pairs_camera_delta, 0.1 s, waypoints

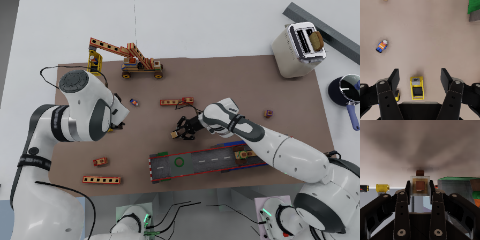R -20 77 908, -79 44 43, 38 90 -21, 32. L -255 -14 728, -1 23 97, 12 97 -23, 68. Camera 934, 1 -23 -97

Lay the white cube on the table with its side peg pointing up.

R: position x=-9 y=-9 z=+1 rotation rx=+0.4 ry=-1.8 rz=+0.5 grip=-32 | L: position x=+0 y=+0 z=-1 rotation rx=-0.2 ry=-0.2 rz=-0.4
